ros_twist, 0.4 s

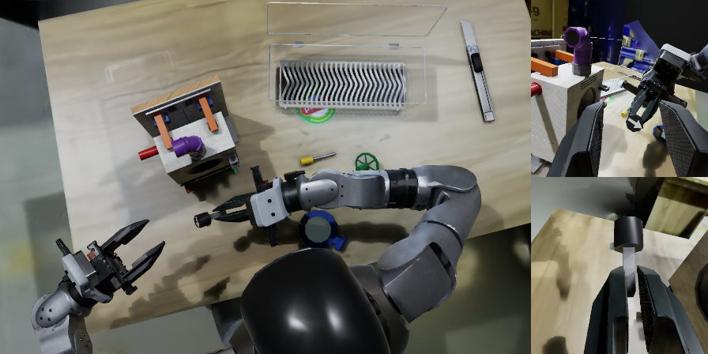R 204 45 113, 26 94 -23, 95 -21 24, 7. L 212 147 186, 22 -97 9, -96 -20 19, 38. Camera 100 19 931, 15 -8 -99, -46 -89 0

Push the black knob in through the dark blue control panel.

right_twist: {linear: {x: 0.010, y: -0.021, z: 0.019}, angular: {x: 0.03, y: -0.16, z: -0.01}}
right_gripper: {position: 0.000}
left_twist: {linear: {x: -0.005, y: -0.043, z: -0.022}, angular: {x: 0.00, y: 0.00, z: 0.00}}
left_gripper: {position: 0.038}
